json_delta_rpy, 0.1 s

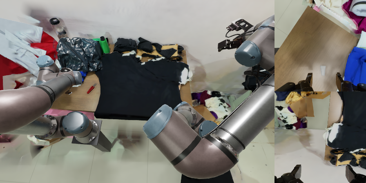R 371 -405 428, 48 0 -88, -1 100 -1, 87. L 272 542 52, 0 0 -100, 84 54 0, 50. Camera -197 22 961, 48 2 -88, 7 -100 2

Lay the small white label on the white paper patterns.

{}
